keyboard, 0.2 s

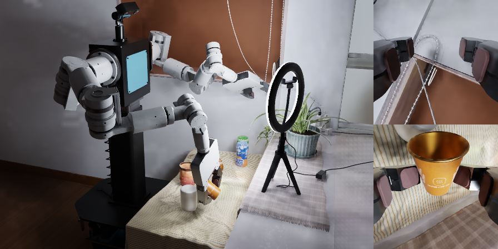R 106 851 1470, 15 89 42, 49 -44 75, 37. L 404 571 2058, 62 44 65, -79 36 50, 102. Camera 943, 0 34 94, 100 0 0

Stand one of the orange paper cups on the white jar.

R> a36 r45 w7 i9 e11 j9 x12 L> x1
